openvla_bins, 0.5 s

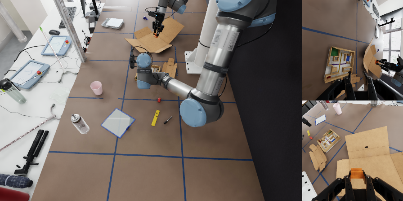R 43 -575 1499, -21 82 53, -55 -55 63, 40. L -28 -268 1228, 4 -18 98, 1 -98 -18, 42. Camera 1020, -1 -57 -82

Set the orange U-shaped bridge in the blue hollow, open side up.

99 225 82 108 71 84 0 128 128 128 128 128 128 122
